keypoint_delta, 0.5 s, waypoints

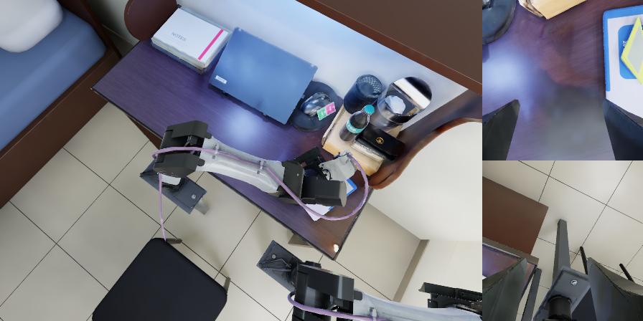R 429 641 -151, 40 91 -8, -18 0 -98, 62. L 216 725 195, 55 64 54, 54 23 -81, 86. Camera 853, 0 95 31, 100 0 0

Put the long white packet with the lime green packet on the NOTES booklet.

R500500500499500496501500504 L596551433501497513490485513
